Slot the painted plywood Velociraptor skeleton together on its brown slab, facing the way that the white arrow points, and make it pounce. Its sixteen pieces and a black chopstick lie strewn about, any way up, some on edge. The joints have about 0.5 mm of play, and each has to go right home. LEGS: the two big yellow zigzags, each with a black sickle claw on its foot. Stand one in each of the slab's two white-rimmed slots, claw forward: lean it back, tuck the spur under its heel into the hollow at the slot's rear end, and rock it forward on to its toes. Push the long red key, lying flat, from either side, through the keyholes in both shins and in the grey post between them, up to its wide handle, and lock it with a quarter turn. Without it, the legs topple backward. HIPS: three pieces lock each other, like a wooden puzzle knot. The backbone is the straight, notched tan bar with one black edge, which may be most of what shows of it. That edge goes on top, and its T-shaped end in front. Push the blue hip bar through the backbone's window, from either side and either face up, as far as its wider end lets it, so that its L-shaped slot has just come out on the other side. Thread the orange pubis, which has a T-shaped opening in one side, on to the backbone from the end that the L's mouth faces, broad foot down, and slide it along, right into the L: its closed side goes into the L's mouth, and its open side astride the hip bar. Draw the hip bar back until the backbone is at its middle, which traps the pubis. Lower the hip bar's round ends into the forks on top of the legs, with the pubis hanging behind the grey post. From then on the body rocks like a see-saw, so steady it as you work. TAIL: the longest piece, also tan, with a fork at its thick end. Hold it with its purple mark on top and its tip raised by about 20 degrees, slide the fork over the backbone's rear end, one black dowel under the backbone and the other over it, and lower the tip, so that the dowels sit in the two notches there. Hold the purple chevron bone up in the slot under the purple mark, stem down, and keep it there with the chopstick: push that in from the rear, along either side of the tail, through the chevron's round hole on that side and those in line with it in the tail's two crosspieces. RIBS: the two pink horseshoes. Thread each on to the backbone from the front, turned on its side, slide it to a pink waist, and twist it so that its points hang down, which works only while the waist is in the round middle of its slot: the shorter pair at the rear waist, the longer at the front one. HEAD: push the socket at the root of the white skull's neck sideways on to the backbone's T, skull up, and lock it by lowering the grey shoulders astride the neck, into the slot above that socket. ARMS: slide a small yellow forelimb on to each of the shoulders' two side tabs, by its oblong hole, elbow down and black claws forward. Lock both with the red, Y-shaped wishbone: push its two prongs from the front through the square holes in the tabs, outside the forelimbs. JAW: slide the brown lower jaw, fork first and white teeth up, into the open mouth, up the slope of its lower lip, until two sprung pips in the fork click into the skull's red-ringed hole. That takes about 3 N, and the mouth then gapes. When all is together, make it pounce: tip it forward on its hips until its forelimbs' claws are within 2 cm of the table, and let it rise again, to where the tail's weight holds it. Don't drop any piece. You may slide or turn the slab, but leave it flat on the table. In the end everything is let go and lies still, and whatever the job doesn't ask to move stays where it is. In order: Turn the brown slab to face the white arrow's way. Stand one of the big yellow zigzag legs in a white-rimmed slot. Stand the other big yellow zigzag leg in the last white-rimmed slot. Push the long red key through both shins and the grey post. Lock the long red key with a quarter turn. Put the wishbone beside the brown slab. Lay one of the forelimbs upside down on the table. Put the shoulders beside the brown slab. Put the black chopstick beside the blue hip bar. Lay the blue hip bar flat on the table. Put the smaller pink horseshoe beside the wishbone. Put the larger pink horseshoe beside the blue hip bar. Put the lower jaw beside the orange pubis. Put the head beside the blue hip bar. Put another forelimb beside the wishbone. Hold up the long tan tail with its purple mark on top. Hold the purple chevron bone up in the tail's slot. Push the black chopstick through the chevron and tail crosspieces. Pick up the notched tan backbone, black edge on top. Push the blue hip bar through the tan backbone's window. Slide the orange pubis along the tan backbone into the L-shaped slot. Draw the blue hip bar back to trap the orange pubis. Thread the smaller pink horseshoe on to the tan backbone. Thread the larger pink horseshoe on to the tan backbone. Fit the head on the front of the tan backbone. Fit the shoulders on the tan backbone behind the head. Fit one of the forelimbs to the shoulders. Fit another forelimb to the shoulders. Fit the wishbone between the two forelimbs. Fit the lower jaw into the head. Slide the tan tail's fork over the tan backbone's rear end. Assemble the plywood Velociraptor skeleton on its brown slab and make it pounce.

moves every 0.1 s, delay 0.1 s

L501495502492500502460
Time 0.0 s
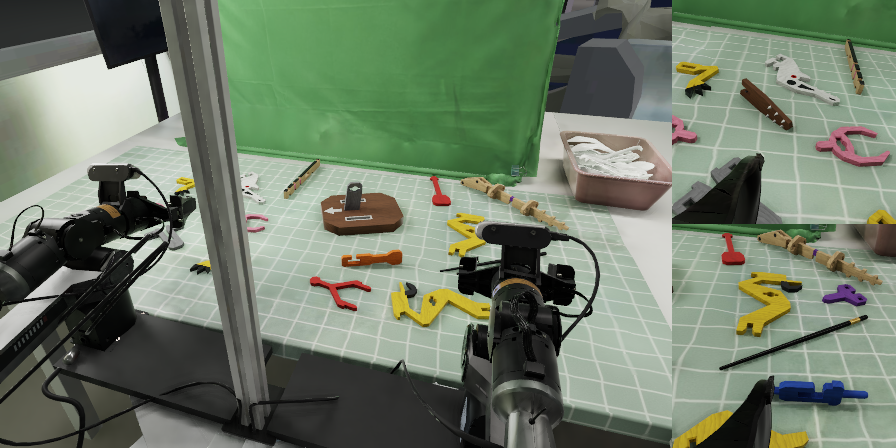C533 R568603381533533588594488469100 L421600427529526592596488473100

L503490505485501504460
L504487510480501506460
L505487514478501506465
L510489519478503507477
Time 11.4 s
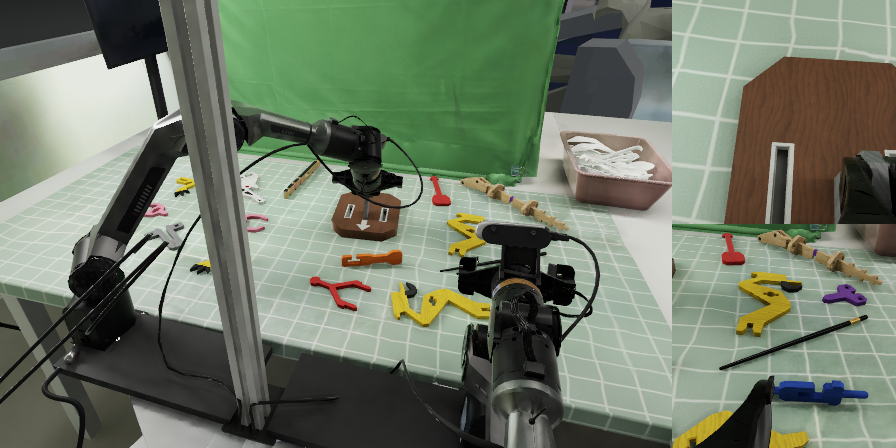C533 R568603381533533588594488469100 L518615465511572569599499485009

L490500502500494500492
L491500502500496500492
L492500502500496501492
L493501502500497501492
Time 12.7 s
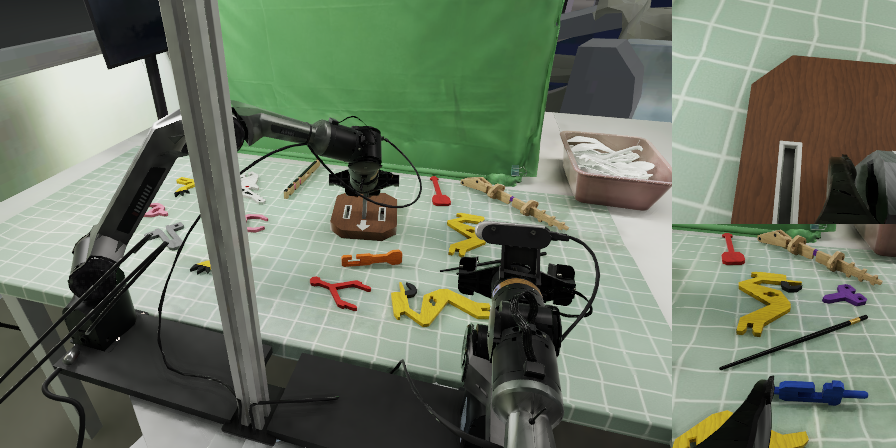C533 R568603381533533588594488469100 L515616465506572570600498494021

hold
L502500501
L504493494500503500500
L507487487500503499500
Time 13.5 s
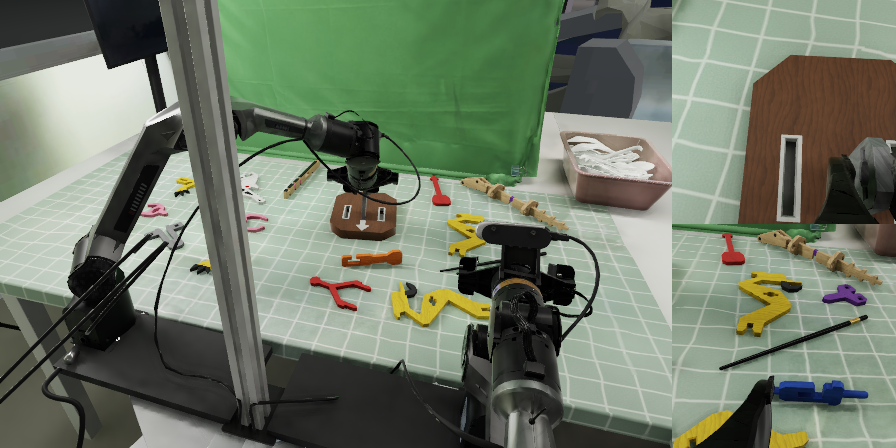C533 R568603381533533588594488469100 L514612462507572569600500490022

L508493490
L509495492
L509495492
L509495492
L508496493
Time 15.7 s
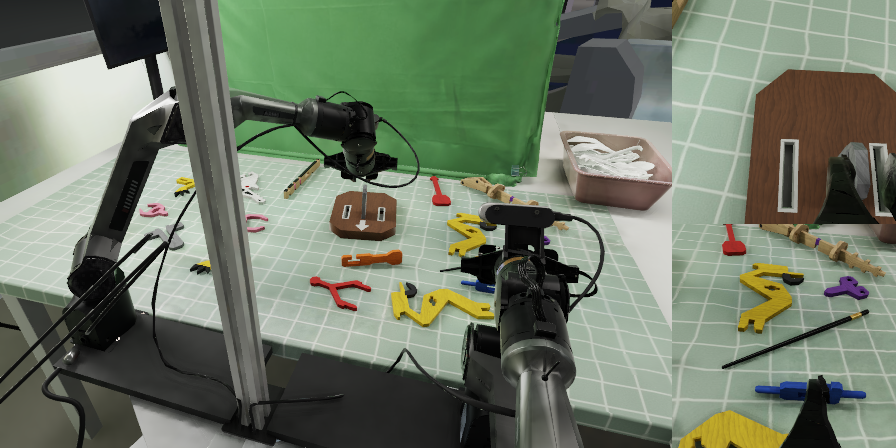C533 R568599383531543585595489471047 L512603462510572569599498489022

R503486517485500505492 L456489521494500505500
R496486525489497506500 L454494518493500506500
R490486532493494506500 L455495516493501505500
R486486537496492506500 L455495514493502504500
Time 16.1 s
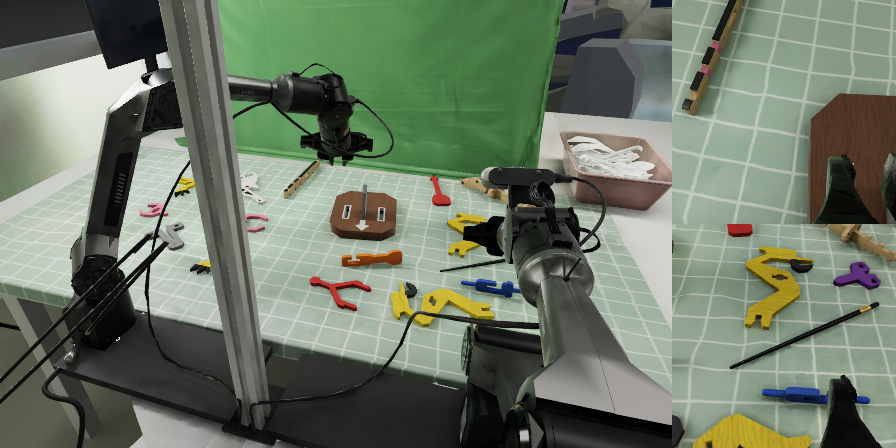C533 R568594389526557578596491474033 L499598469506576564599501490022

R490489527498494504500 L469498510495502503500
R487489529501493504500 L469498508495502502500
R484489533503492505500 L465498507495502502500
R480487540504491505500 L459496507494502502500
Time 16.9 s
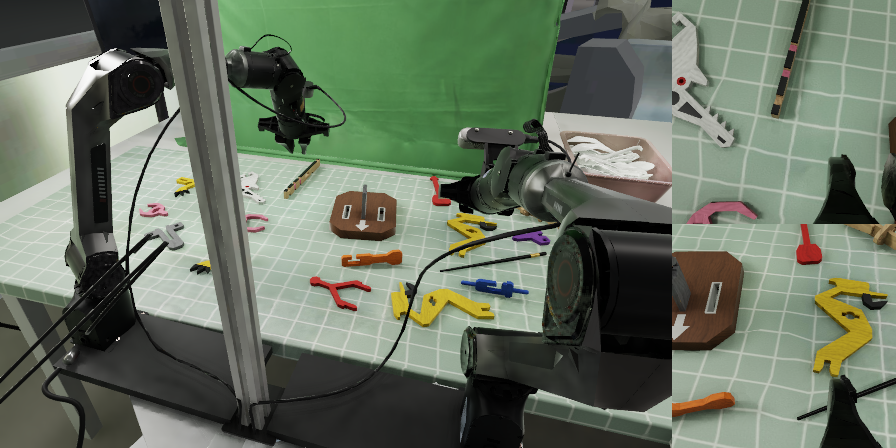C533 R558589408507559581600501490033 L478593474505583556599502487022

R486491531505496504500 L467497502496502500500
R486493531506497503500 L468497500496502500500
R483495534506497503500 L465497498497502499500
R479494540507497504500 L459496497496503499500
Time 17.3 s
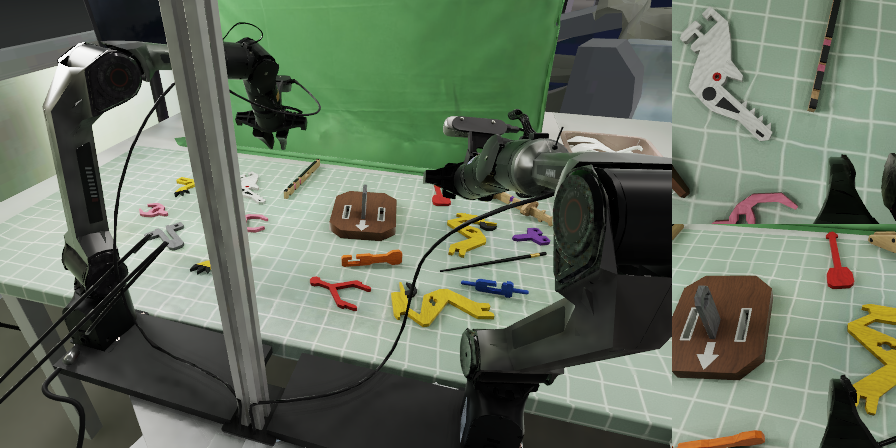C533 R552588419500555583600506495033 L467591475507585552599501485022

R485494531505498503500 L468498498497502499500
R482497530505499504500 L469497496498502499500
R478498531506498504500 L466497493499502498500
R473499536507498505500 L460495492499503498500
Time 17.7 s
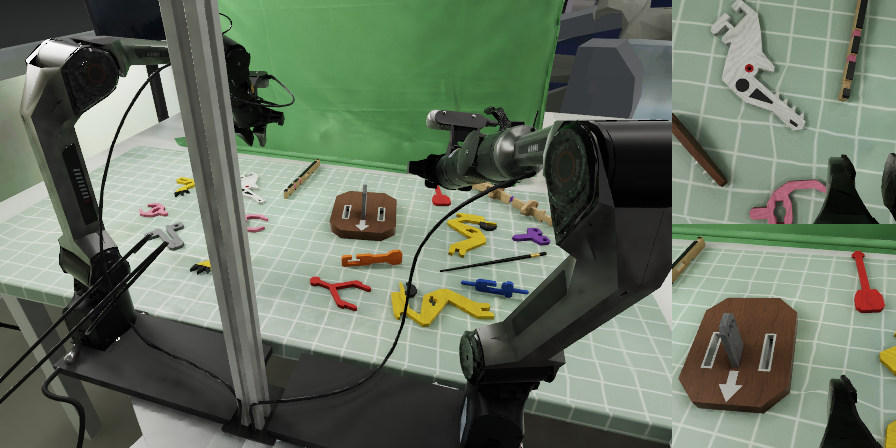C533 R546588429496552585600509499033 L455589474509586550599499483022

R481498527506499504500 L470497494499503498500
R480499526506499504500 L471497492500503498500
R476502528506499504500 L468496489502502497500
R470504532506498503500 L462495487502502497500
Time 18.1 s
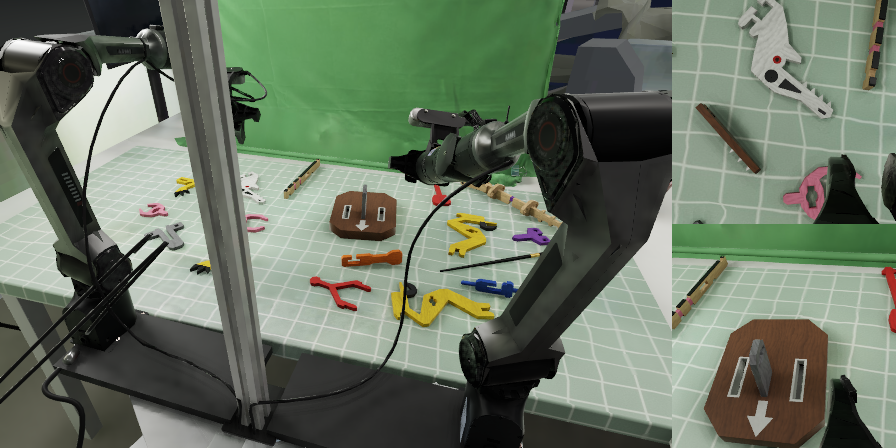C533 R538589438492547588599514502033 L445587472513586549598496481022

R478502524505498502500 L471496491502502498500
R480506524505501501500 L473496489503502498500
R478511526505502500500 L470495486505502498500
R475516530506503499500 L464494483506502497500
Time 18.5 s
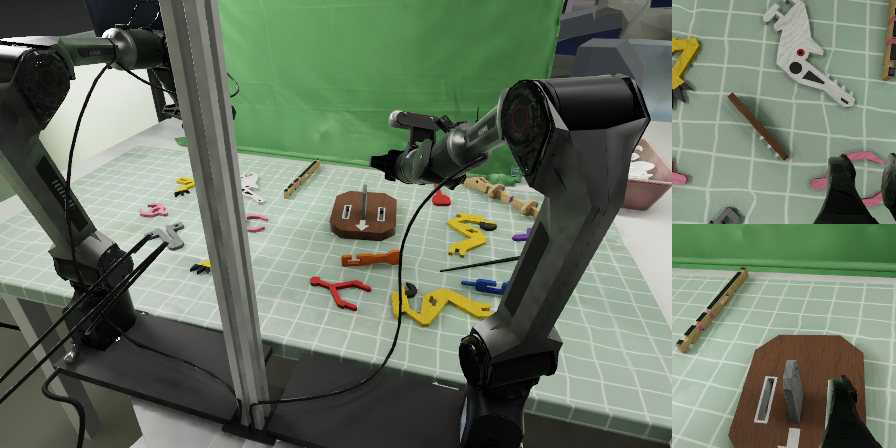C533 R530592446489543590599516504033 L434585468516584552598494479022

R483511522505503499500 L474496488505502498500
R485515518504505497500 L476496487506501499500
R484521517503507495500 L475496485508500499500
R483527518503508494500 L471495483509499499500
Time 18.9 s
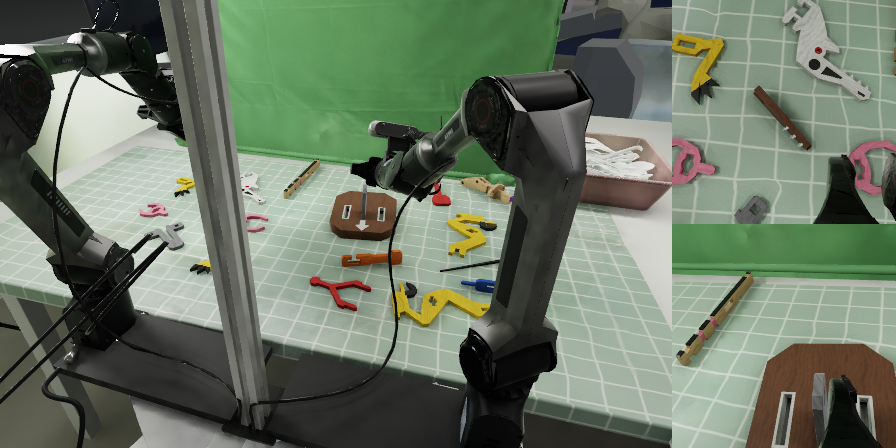C533 R523599453493540591599515501033 L425582463519580557597493478022

R487522514502506495500 L478496487508500500500
R492519509502506495500 L483497489507500500500
R494516506502506494500 L485499491507499501500
R496516504502506494500 L486499491506499501500
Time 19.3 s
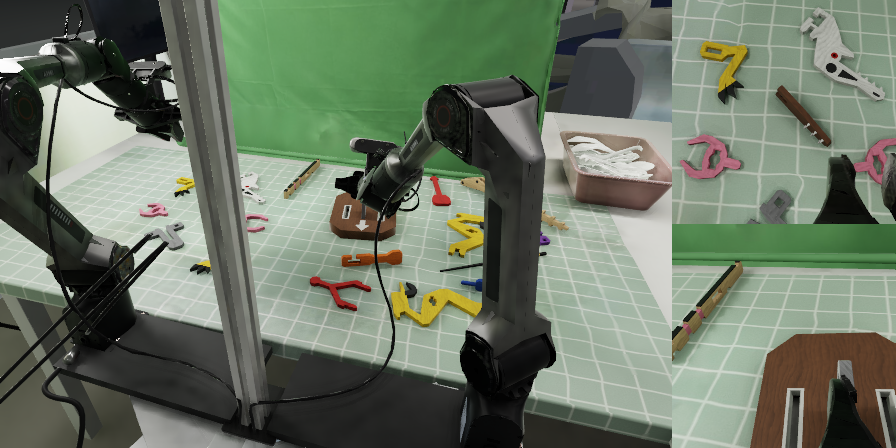C533 R518607456501540592599510495033 L418580459519574564597495478022

R496514503501505494500 L488499493505499501500
R497511503501504495500 L490500494504499501500
R498508503501503496500 L492501495504499501500
R498507503501503497500 L492501496503499501500
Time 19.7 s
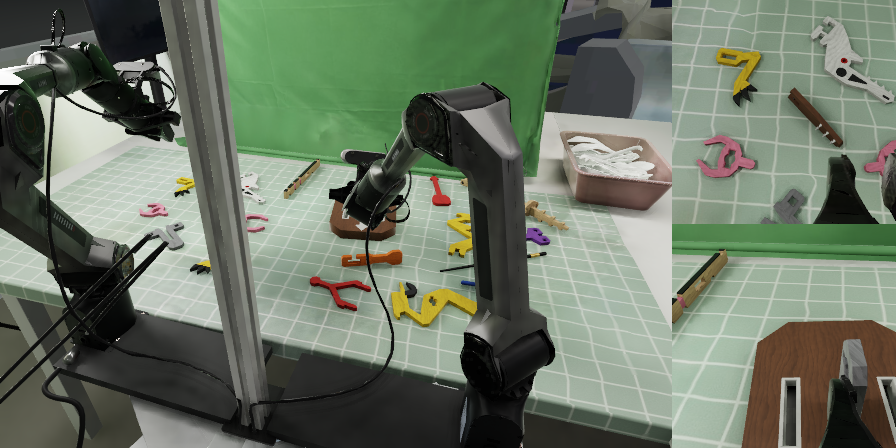C533 R517612456508539592599504490033 L414579456517571568598497478022

R498507502501503497500 L492501496503499500500
R498507502501503497500 L493501496503499500500
R498507502501502497500 L494501496
R499504502 L495502497
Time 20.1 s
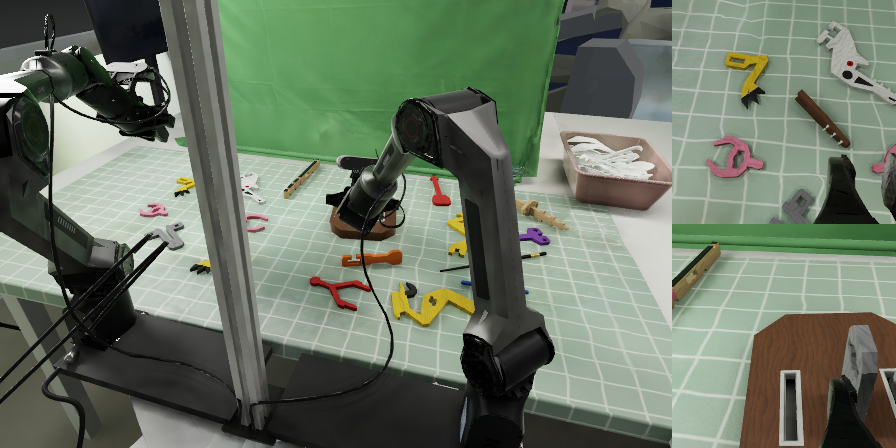C533 R516615457511539591599502487033 L412579455517568571598499479022

R499501502 L497502499
R500499502 L498503499
R500499502 L499504499
R500499502 L499504499
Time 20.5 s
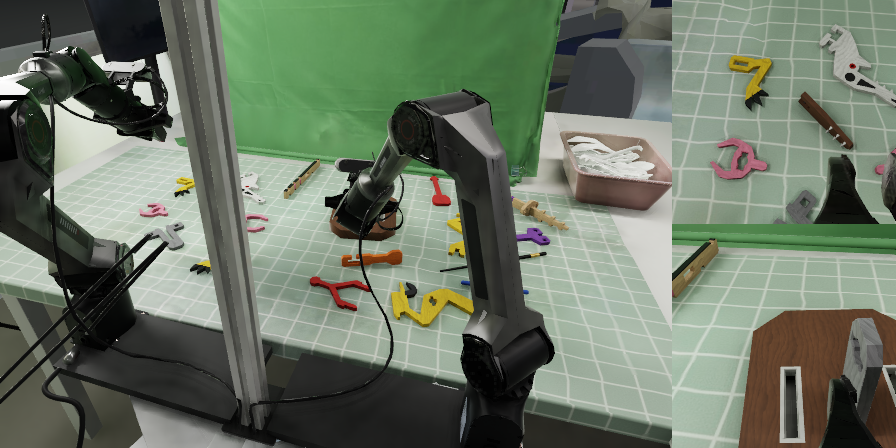C533 R516616457512539591599501487033 L411578455516568572598499479022

R500499502 L499504499
L499502499
hold
hold
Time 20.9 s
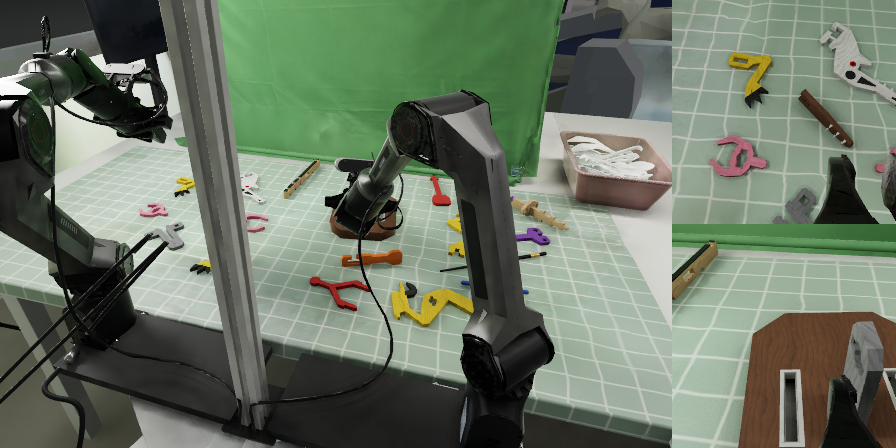C533 R516616457512538592599501486033 L411579455516568572598499479022

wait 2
R502504508
R504507514
R503507514
R504507513
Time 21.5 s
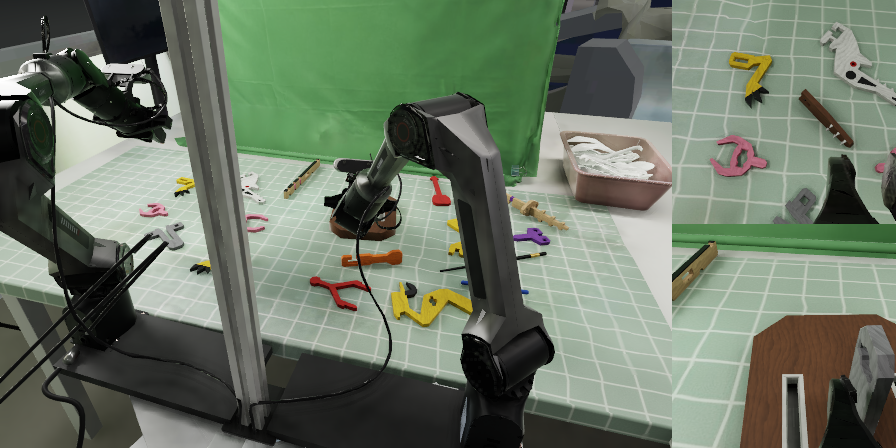C533 R516617459513537592599500486033 L411579455516568572598499479022

R503506512
R502507512
R502507511499500501500
R502506508
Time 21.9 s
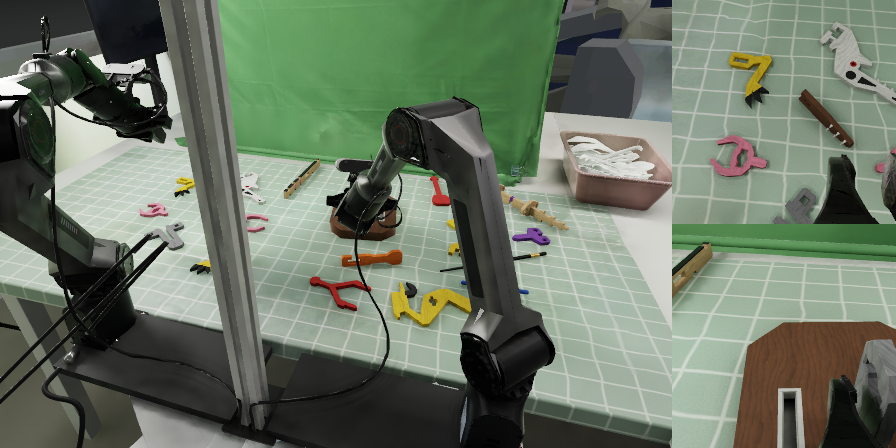C533 R517618463513537592599499486033 L411579455516568572598499479022

R502506506
R501508505
R501509506
R501507504
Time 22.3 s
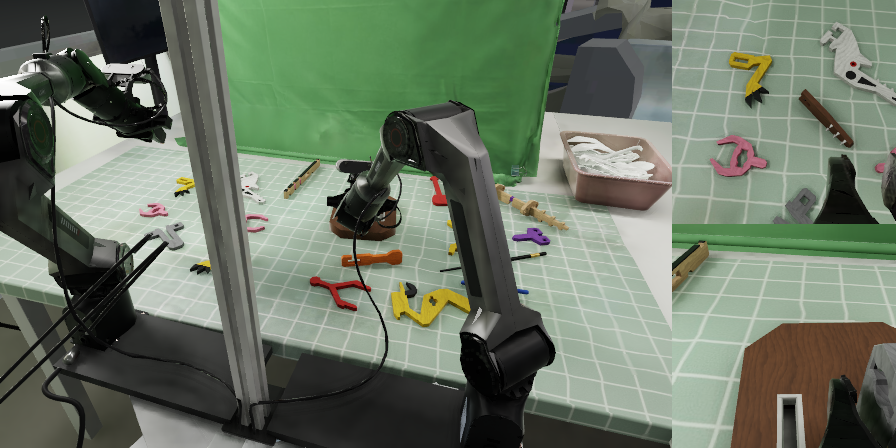C533 R517620465514537592599499486033 L411579455516568572598499479022

R501504503
R501502502
R501502501
R501502501
R501502501
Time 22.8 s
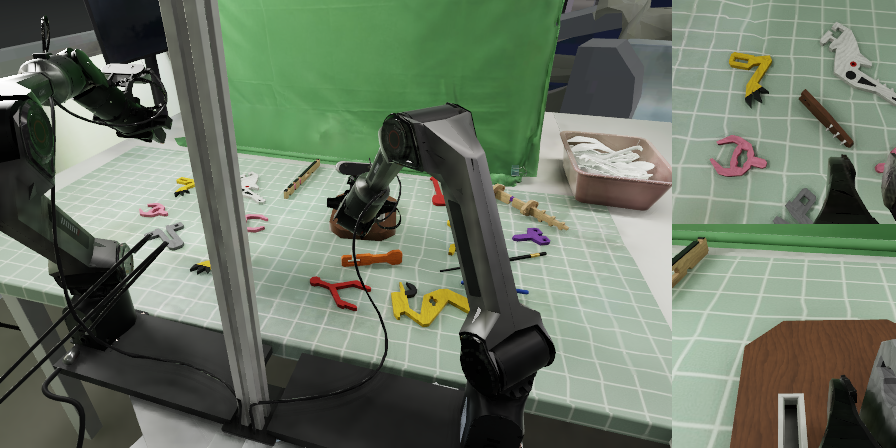C533 R517621466514537592599499486033 L411579455516568572598499479022

R501502500
hold
hold
hold
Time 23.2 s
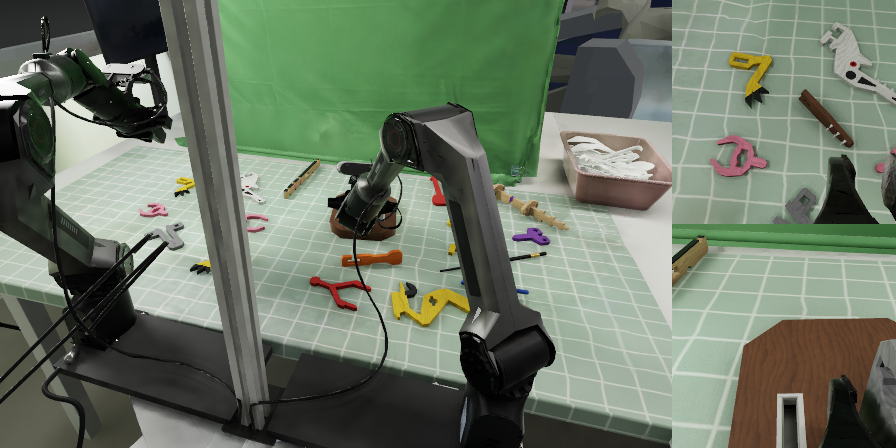C533 R518622466513538592599500486033 L411579455516568572598499479022

hold
R500500500500500500468
R500500500500500500468
R501500500500500500482
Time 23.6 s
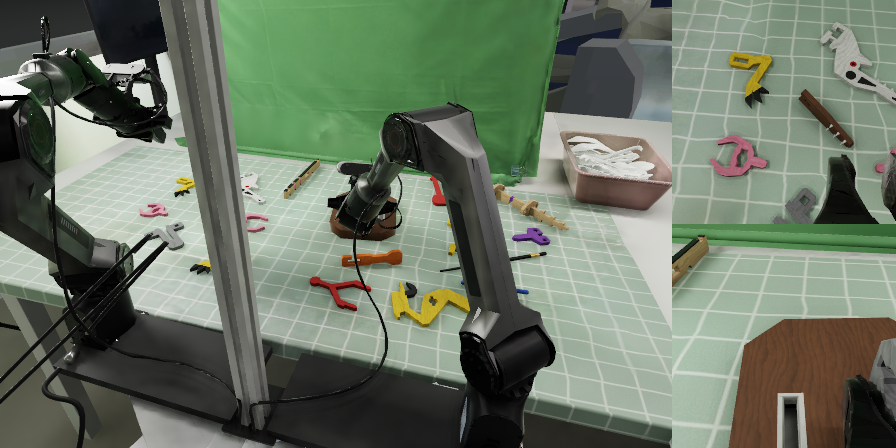C533 R517622466513538592599500486013 L411579455516568572598499479022

R500500500500500500494
R500500500500500500493
R500500500500500500493
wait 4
R500500500500494500493
R499500501500488500493
R499500501500484500493
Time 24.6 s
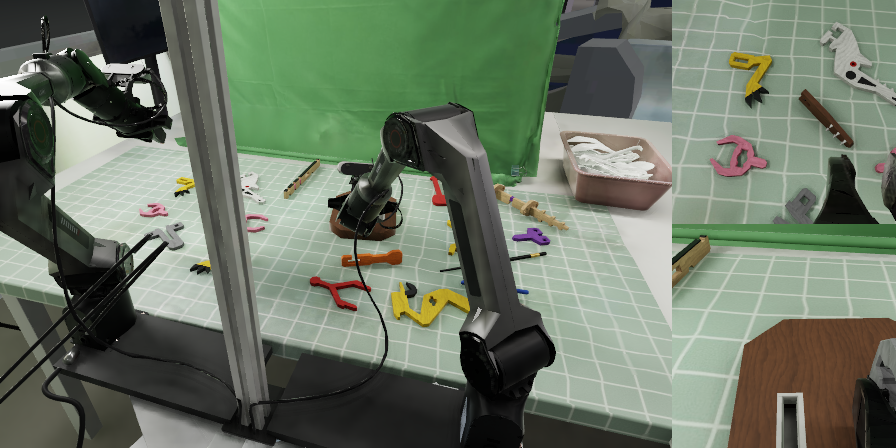C533 R518622466510537592599500489008 L411579455516568572598499479022

R498500501499482499493
R497500500499481499493
R496500500499480499493
R494500499500480499493
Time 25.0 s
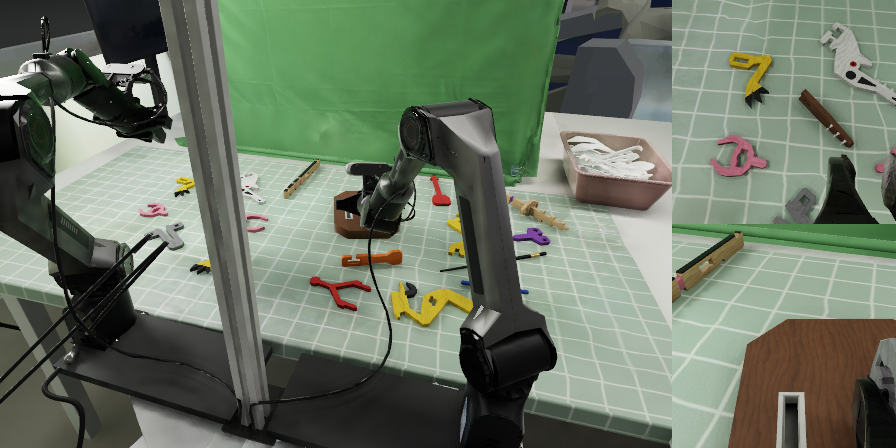C533 R518622468494537593600501506008 L411579455516568572598499479022

R493500499500479499493
R492500498500479498493
R492500498500479498493
R491499498500479498493
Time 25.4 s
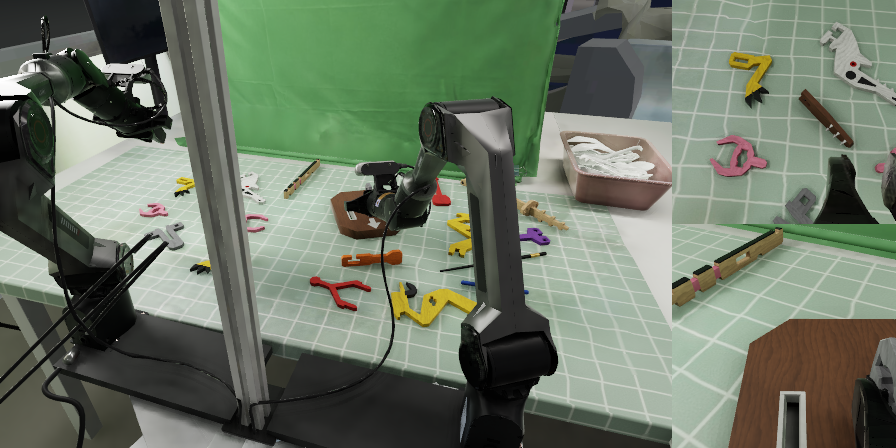C533 R519622468475537589597502526009 L411579455516568572598499479022

R490499498500479498493
R490500499501479498493
R489499500501478498493
R488499499502478498493
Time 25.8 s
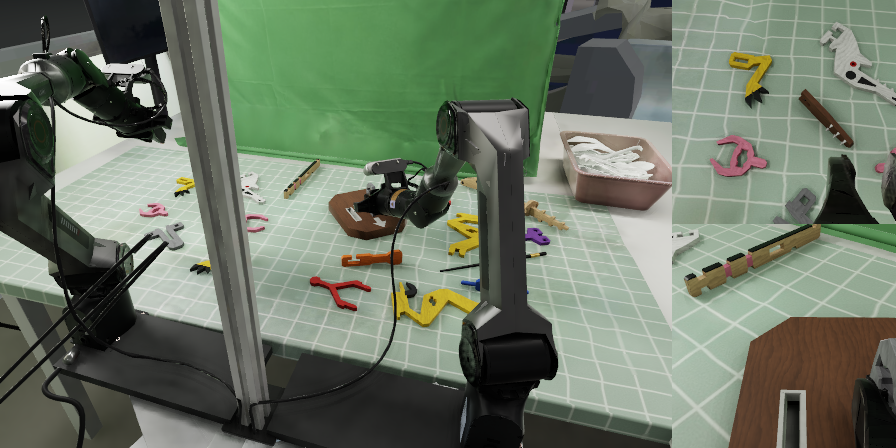C533 R519622469459538583590502544009 L411579455516568572598499479022

R488499499502478499493
R488499498502483499492
R488499497502489499492
R489499497502493499493
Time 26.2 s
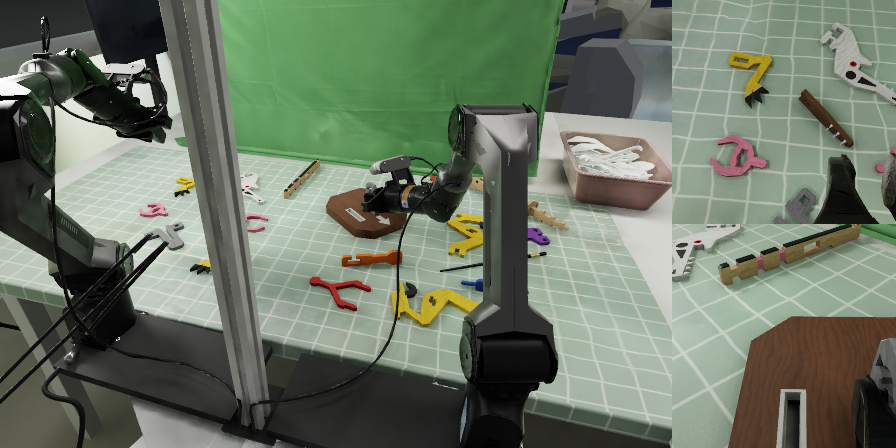C533 R519622470446539574581502558009 L411579455516568572598499479022

R489499497502495500493
R489499497502495500493
R489499497502495500493
R489499497502496500493
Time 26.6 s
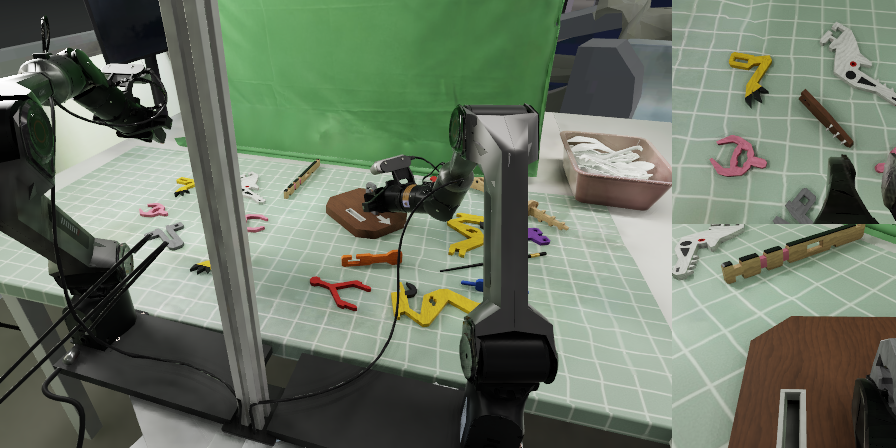C533 R519622470445539574580502559009 L411579455516568572598499479022

R490499497502496500493
R491499497502497500493
R491499497502497500493
R492499497
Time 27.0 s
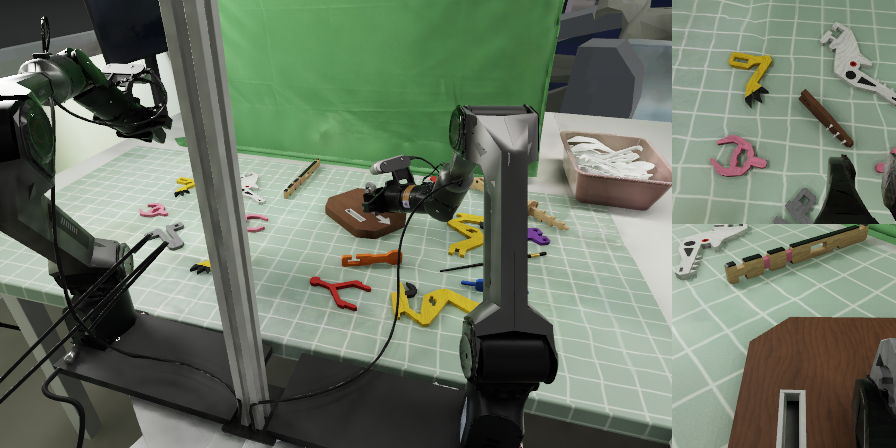C533 R518622470444538573580501560009 L411579455516568572598499479022

R493499498
R493499498
R494499498
R494499498
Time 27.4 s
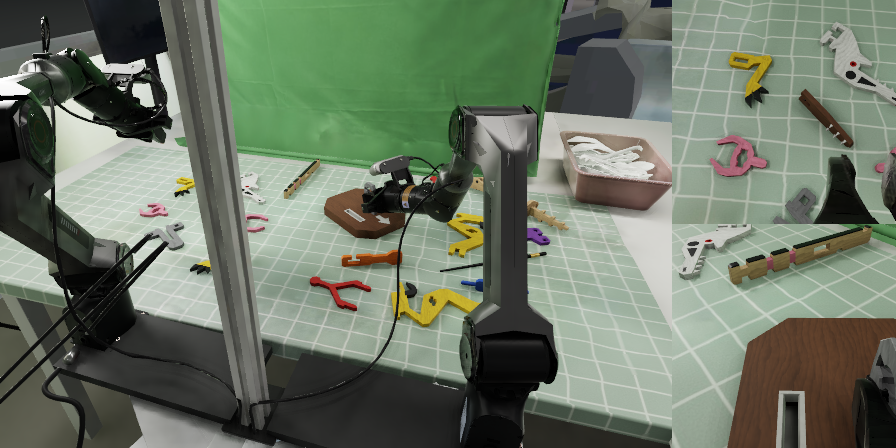C533 R517622470443538573579501561009 L411579455516568572598499479022

R496499498500499500514
R497499499500499500514
R499499499499500500511
R504500501
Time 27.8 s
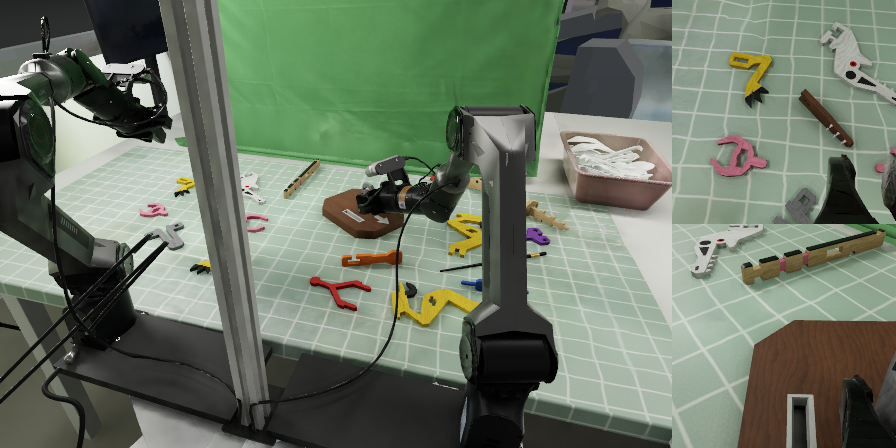C533 R515622469441537572577499564021 L411579455516568572598499479022

R504500501
R504500501
R504500501
R511498497499503500500
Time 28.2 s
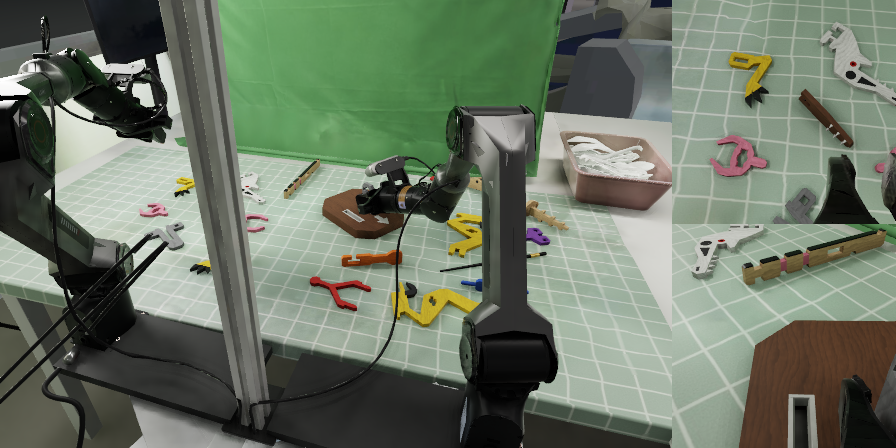C533 R515622469441537572577500563022 L411579455516568572598499479022

R516497495499503500500
R520496493498504500500
R520496494498504500500
R519495495499504500500
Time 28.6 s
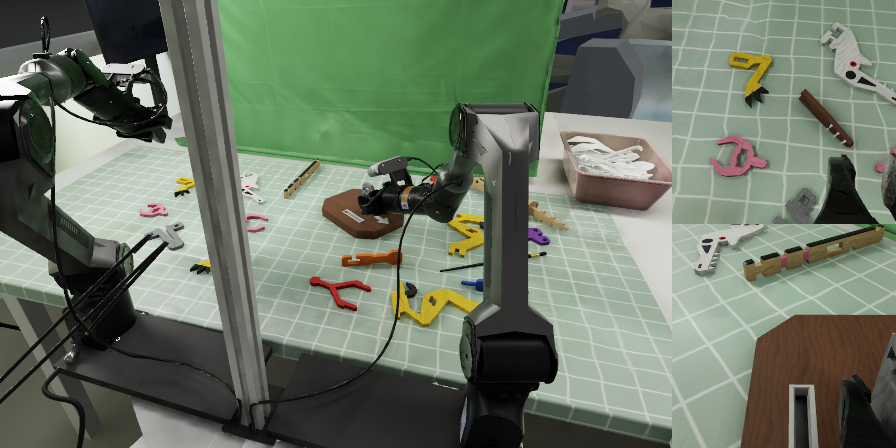C533 R516621467441539571578501563022 L411579455516568572598499479022

R518494496500504500500
R517494497500503500500
R517494497500503500500
R517494496501503500500
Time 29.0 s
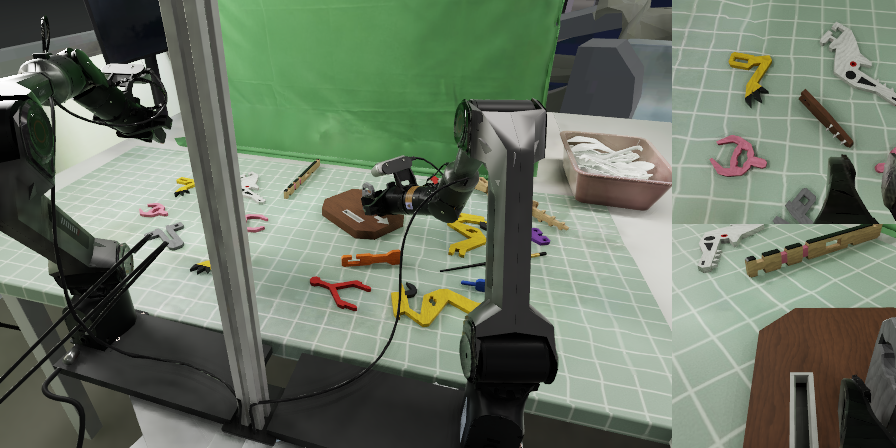C533 R518620464442539571578501563022 L411579455516568572598499479022

R516494497501503501500
R515495499501503501500
R513496502501503500500
R512496503501503500500
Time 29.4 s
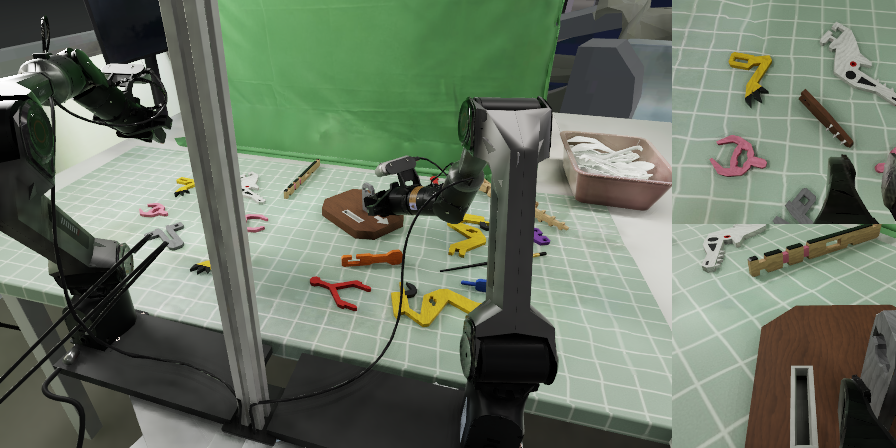C533 R519619462441539571578502563022 L411579455516568572598499479022

R512496503501503500500
R512496503501503500500
R511497503500503500500
R509498503500503500500
R507499503
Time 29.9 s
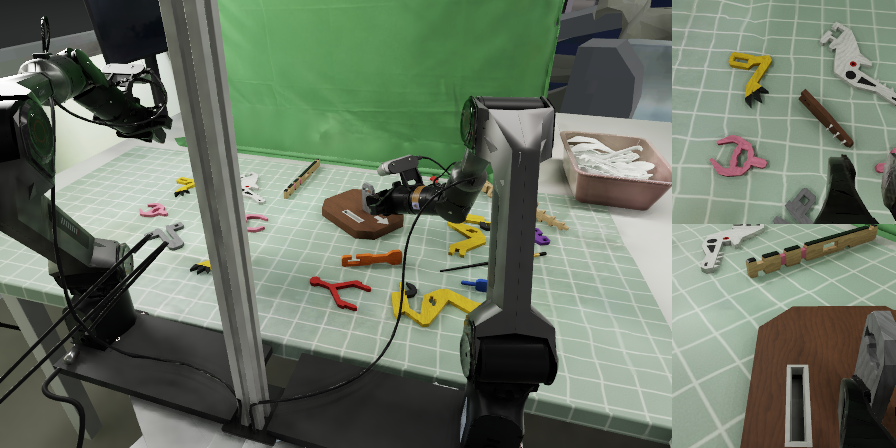C533 R521619462441538571578502563022 L411579455516568572598499479022

R504501502
R503501502
R502501502
R502501501
R502501501
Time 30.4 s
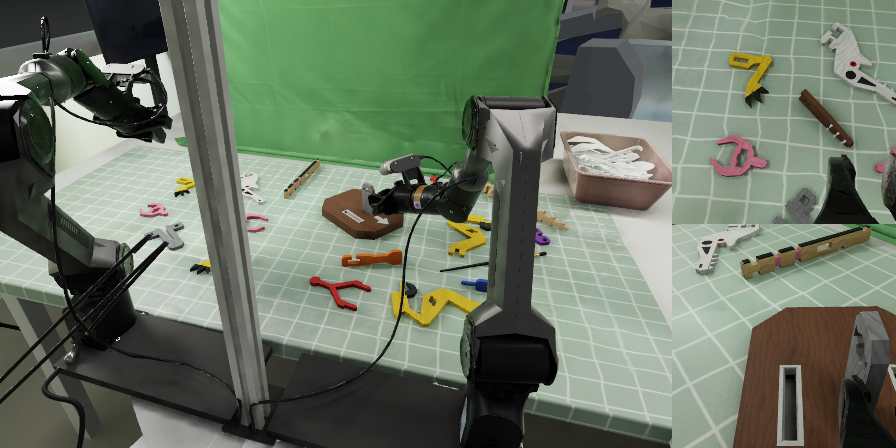C533 R522618463442538572578502562022 L411579455516568572598499479022

hold
hold
hold
hold
R492478504502505501530
